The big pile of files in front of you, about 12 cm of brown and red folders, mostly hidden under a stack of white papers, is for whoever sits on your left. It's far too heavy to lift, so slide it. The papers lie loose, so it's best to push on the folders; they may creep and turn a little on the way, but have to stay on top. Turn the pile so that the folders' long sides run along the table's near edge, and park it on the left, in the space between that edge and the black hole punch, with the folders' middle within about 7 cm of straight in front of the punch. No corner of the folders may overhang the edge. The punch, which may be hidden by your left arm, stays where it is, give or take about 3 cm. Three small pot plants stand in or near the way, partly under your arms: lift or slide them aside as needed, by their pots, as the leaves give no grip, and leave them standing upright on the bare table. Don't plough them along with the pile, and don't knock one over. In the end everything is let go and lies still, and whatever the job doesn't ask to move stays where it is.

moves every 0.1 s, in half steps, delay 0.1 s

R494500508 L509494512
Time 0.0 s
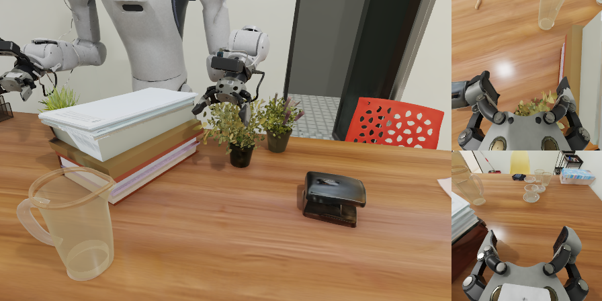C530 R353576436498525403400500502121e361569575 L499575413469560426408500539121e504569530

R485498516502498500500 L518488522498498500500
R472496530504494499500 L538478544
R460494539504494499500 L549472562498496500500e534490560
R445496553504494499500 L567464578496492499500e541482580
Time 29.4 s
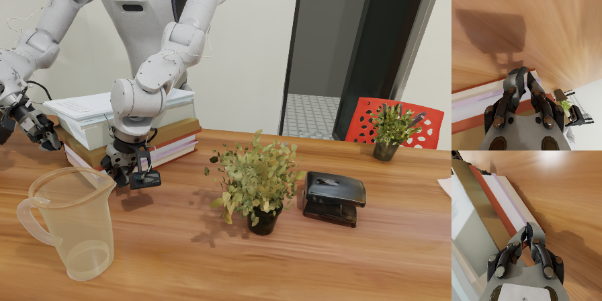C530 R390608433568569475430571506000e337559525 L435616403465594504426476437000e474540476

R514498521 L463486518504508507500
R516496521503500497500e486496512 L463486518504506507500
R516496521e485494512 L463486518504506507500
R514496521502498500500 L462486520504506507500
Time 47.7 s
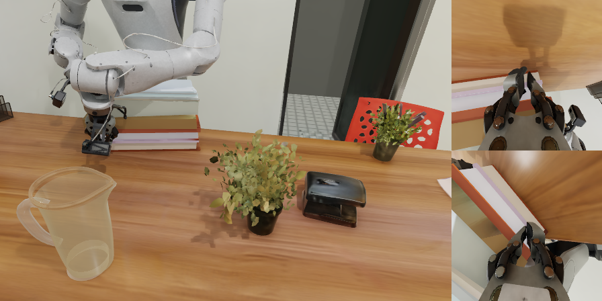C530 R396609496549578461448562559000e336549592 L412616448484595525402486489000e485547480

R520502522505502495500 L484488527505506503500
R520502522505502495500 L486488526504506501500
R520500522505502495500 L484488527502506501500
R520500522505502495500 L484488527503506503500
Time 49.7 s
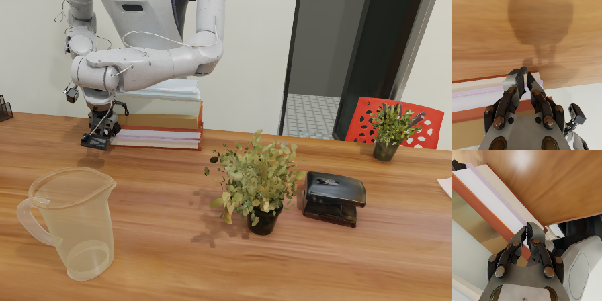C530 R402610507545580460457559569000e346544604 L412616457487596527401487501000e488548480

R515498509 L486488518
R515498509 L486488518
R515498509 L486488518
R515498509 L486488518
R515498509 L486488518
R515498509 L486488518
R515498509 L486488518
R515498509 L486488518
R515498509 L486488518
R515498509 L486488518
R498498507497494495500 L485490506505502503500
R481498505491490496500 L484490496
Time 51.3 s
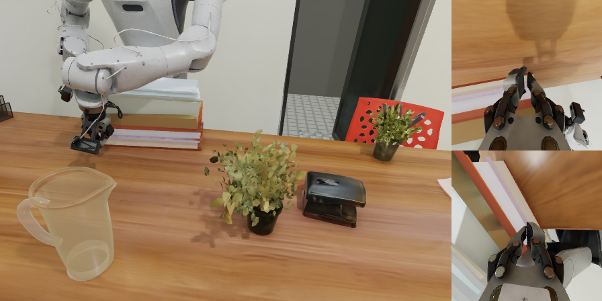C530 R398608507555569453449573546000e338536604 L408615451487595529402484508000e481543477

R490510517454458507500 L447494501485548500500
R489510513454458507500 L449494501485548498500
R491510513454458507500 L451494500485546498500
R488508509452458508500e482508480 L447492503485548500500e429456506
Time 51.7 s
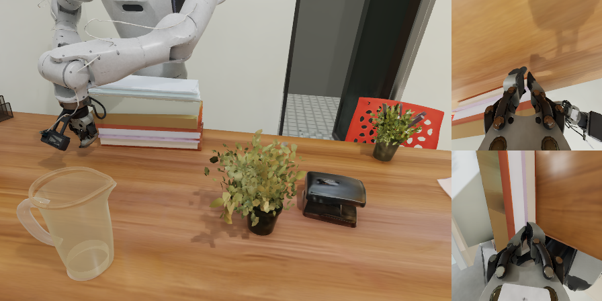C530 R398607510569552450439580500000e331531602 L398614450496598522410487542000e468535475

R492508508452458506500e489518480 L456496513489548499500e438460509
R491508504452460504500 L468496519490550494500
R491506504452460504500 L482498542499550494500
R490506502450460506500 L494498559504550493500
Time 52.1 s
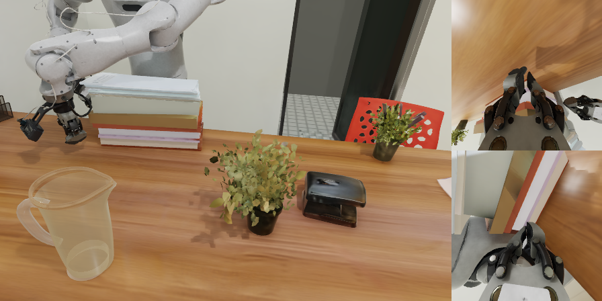C530 R397607512581538456444571458000e329534598 L391613452503599516428491569000e457529477

R492504500450460506500 L500502564506550492500
R493502498452460504500e470522448 L497502569507550494500
R493502496451462502500e437504423 L499502570507548494500
R490506509452456506500 L501502568506548492500e480486509
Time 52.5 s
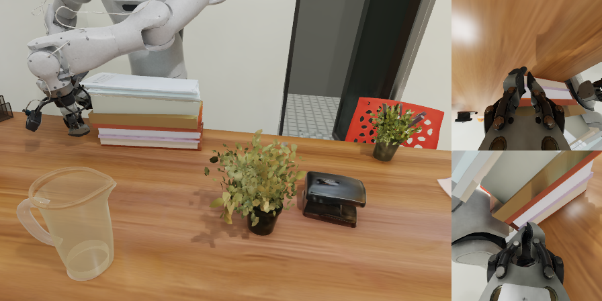C530 R397607513593525472464542417000e327541591 L391613466514597517461490591000e452529480

R498506509458462506500 L506502563506540492500e479480505
R506502500462468504500e467502442 L513502550504532491500
R516500500470474503500e467496444 L517504543504524491500
R519504503477478506500 L515504542504518493500
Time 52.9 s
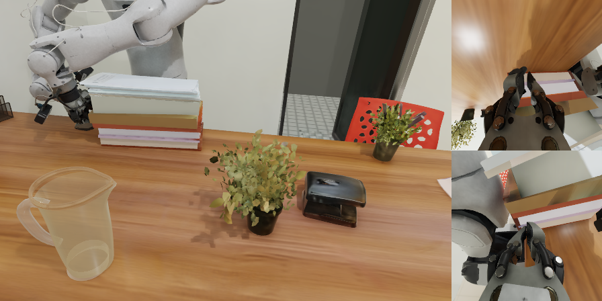C530 R398608514597521490487514402000e320543579 L392614478524596518485486598000e450526481

R521502501480484503500 L515504533504516493500
R520500499484486502500e487502466 L513504528503514495500
R512500497492492500500e487496472 L506502517501508498500
L502500508
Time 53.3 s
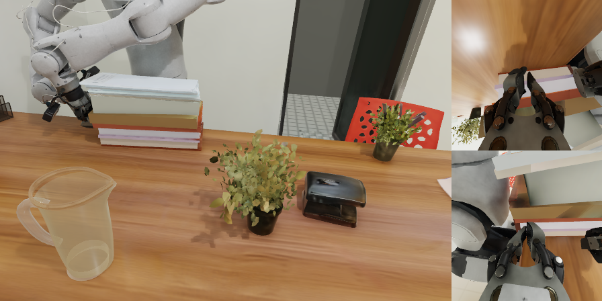C530 R402608514598521497497501400000e318543573 L395614483529594518493484598000e449525481

R494504500
R494504500
R494504500 L501500504
R496502501 L501500504
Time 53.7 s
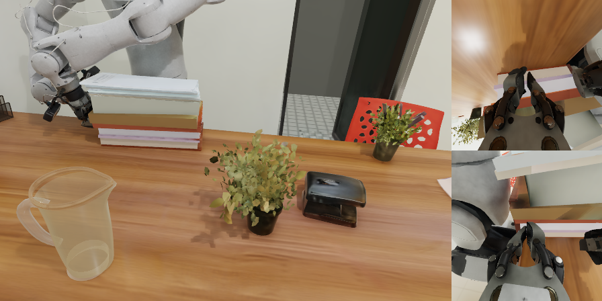C530 R403608514598521499499500400000e317543572 L395614484529594518494483598000e449525481

hold
hold
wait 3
Re482486480
Re469472458
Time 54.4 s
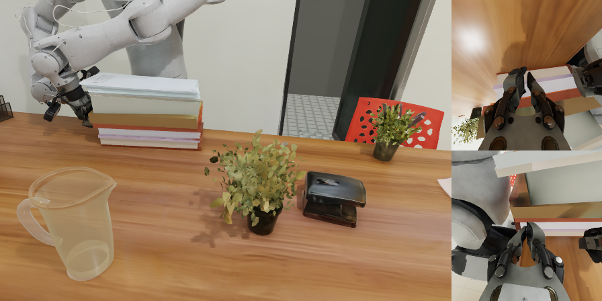C530 R402608514598522499499501400000e317543571 L395614484529594518495483598000e449525481

R497502503e464464447
R498502499e464462441
R492502494e467458434
R488500486e467454428
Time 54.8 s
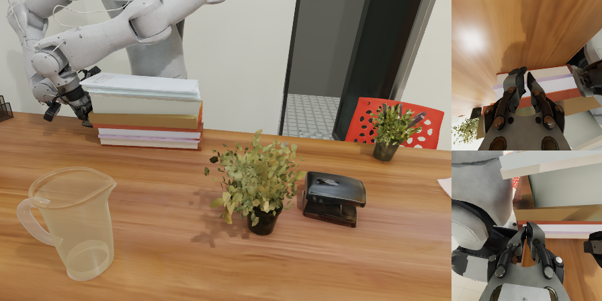C530 R404608516598521501501501400000e311538562 L395614484529594518495483598000e449525481

R488500486497506503500e470450421
R486500487499506502500e471444410
R486500485499508502500e474440397
R486500485499508502500e477434386
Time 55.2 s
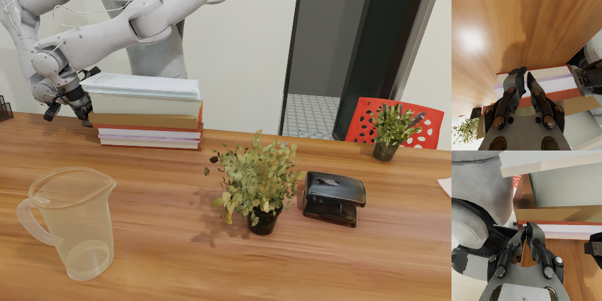C530 R404608516598521502502501400000e308534555 L395614484529594518495483598000e449525481

R484500485499510504500e482430372
R480500485499510504500e487424359
R481496472499518504500e486422363
R479494458497524503500e483416360
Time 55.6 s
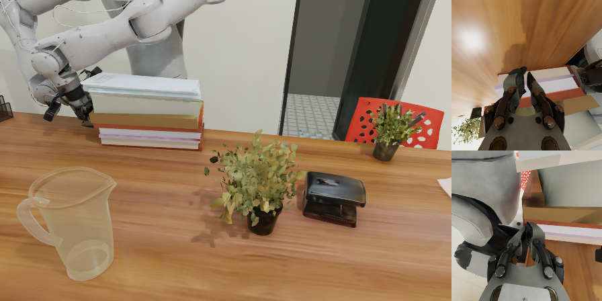C530 R405609521597521512512502401000e308534551 L395614484529594518495483598000e449525481

R475488434494538501500e475398343
R471490433493534506500e477404351
R468490432493532506500e481410369
R465492435494530508500e484418387
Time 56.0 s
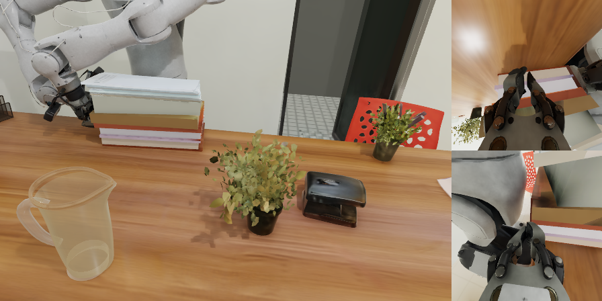C530 R406610523597519512512503401000e308534547 L395614484529594518495483598000e449525481

R463492435494528508500e489428406
R454490408492542508500e482412395
R445496415493536512500e481416408
R446496417491534513500e483424426
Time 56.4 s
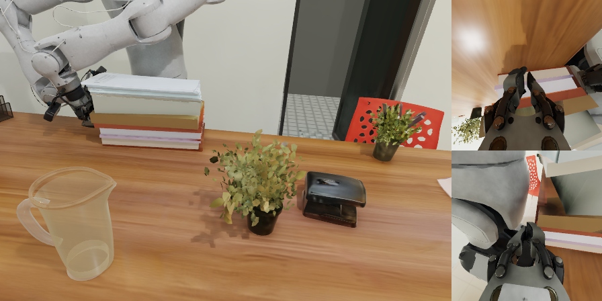C530 R409609525598517514514504401000e308533543 L395614484529594518495483598000e449525481

R446498417491532513500e486434446
R449498420490528511500e487446466
R454498431492524508500
R462498439494522508500
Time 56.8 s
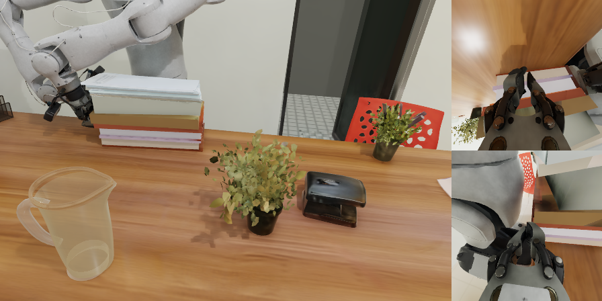C530 R407609522598519509509504400000e307527534 L395614484529594518495483598000e449525481

R467500444493522506500
R467500444493522506500
R467498444493522506500
R467498444493522506500
R467498444493522506500
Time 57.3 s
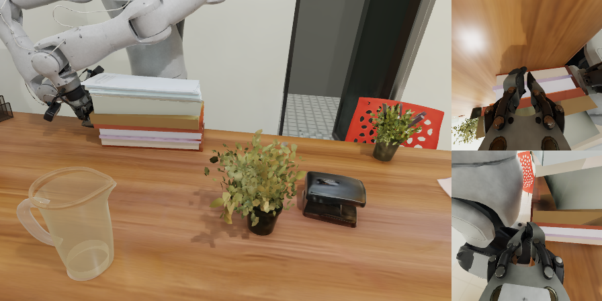C530 R406609522598520509508503400000e307527534 L395614484529594518495483598000e449525481

R467498444493522506500
R467498444495522503500
R469498444495522503500
R470500446493520506500
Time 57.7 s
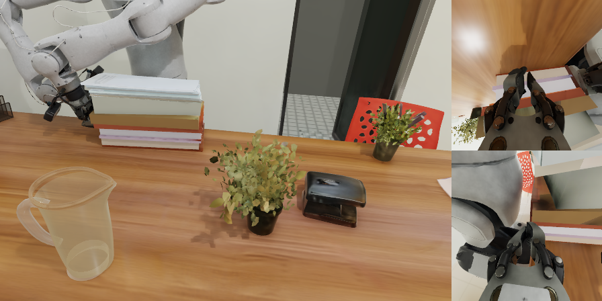C530 R406609521598520508508503400000e307527534 L395614484529594518495483598000e449525481

R470500448493520506500
R470500448493520506500
R470500446493520506500
R470498446493520506500
R470498448493520506500
R470500448493522506500
R470500446493522506500
R470498446493520506500
R470498448493520506500
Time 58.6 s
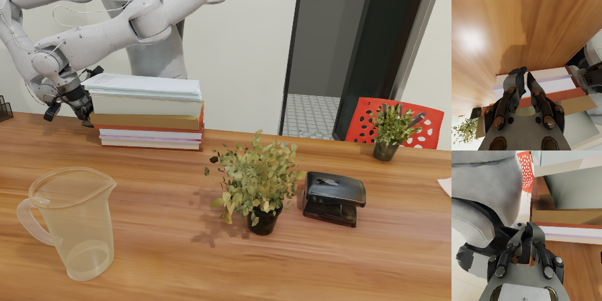C530 R406609521598520508508503400000e307527533 L395614484529594518495483598000e449525481

R500500500500500500500
hold
R490498486500508502500
R477498475499514502500
R477498475499514502500
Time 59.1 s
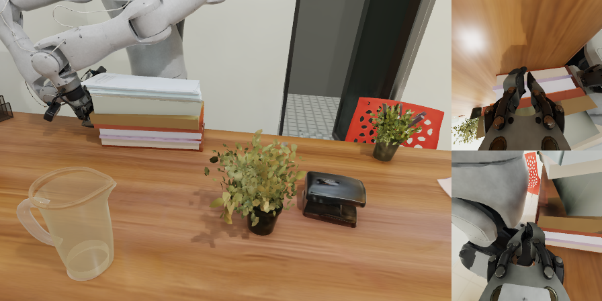C530 R408609524597519514514503401000e308528531 L395614484529594518495483598000e449525481

R477498475499514502500
R477498475499516504500
R477498473499516504500
R477496473499516504500
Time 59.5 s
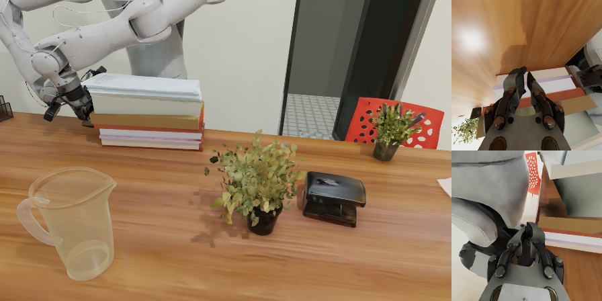C530 R409609524597519515514503401000e308528531 L395614484529594518495483598000e449525481

R478498477499510502500
R485498483499508502500
R487500483499508502500
R488500485498506500500
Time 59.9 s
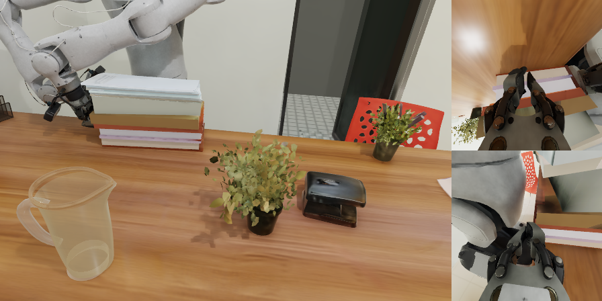C530 R407609523597520511511504401000e308527531 L395614484529594518495483598000e449525481

R493500487
R493500489
R496500491
R497500495
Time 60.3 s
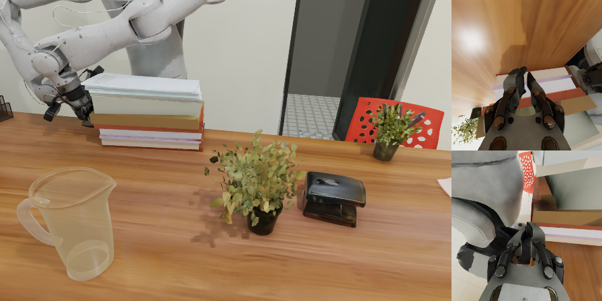C530 R406609522598520510509503400000e307526531 L395614484529594518495483598000e449525481

R497500495
R497500497
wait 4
R493502496499504502500 L502500500498500499500
R485502491499506502500 L504500499
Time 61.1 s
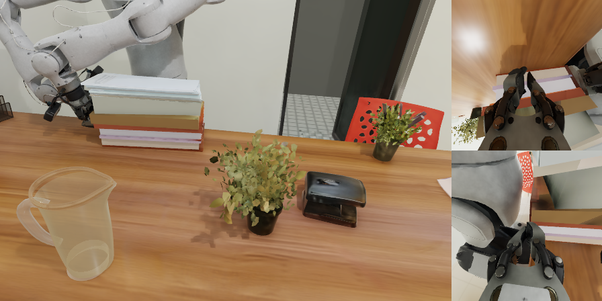C530 R406608521598520508508503400000e307526531 L395614484530594518494483598000e448525481

R484504479499508502500 L506500499499500496500
R485510473497510505500 L507500496499500494500e490486501
R491512471498508507500 L509500494497500495500
R496514476498508509500 L509498494497500495500
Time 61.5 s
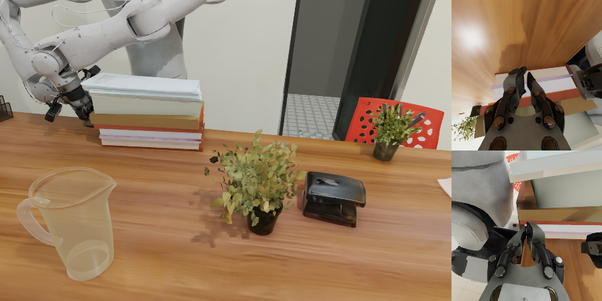C530 R404607515598520501500500400000e307525533 L396614484532593517494484599000e448524481

R500514492500504506500 L511498495497500495500
R503510505 L510498498
R506508509 L510498498499500496500
R511506510 L510498498499500496500
